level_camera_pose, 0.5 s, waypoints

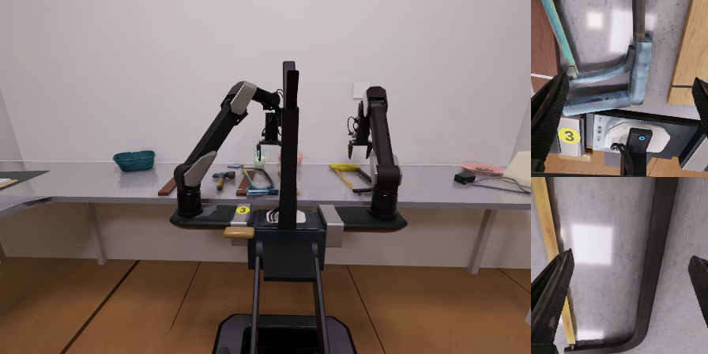R 472 284 1214, 0 99 14, 100 0 0, 79. L 23 258 1061, -2 100 -1, 100 2 7, 88. Camera 389, 0 31 95, 100 0 0
R618571554500599514600500500079 L506564515498600499600502507088

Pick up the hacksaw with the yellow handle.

R627571557500599514600500499080 L511570511493600496600507506088
